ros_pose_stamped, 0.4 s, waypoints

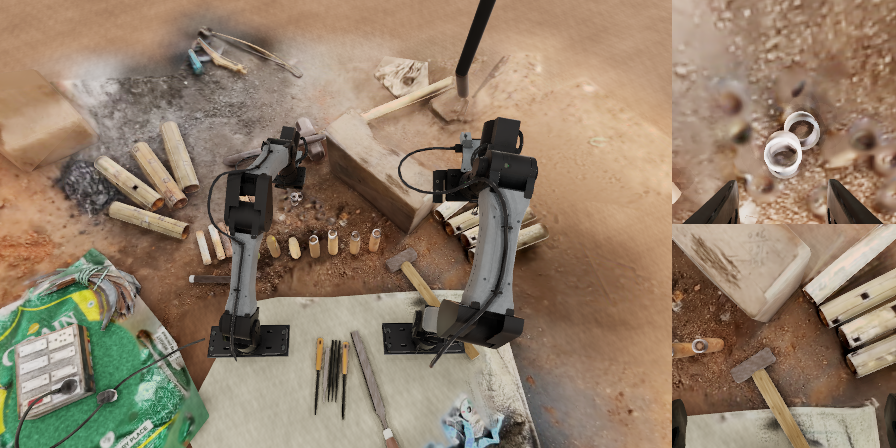R 268 -280 403, 45 -2 -89, -3 -100 0, 98. L 502 140 79, 16 -1 -99, -11 -99 0, 43. Camera -158 -1 1064, 46 0 -89, -2 -100 0
right_pose: {position: {x: 0.2678, y: -0.2795, z: 0.4028}, orientation: {x: 0.973, y: -0.016, z: 0.230, w: 0.005}}
right_gripper: {position: 0.0982}
left_pose: {position: {x: 0.5018, y: 0.1398, z: 0.0793}, orientation: {x: 0.995, y: -0.056, z: 0.082, w: 0.003}}
left_gripper: {position: 0.0430}

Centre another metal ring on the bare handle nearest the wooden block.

right_pose: {position: {x: 0.2679, y: -0.2794, z: 0.4031}, orientation: {x: 0.973, y: -0.017, z: 0.231, w: 0.005}}
left_pose: {position: {x: 0.5003, y: 0.1399, z: 0.0330}, orientation: {x: 0.995, y: -0.055, z: 0.078, w: 0.000}}
left_gripper: {position: 0.0419}
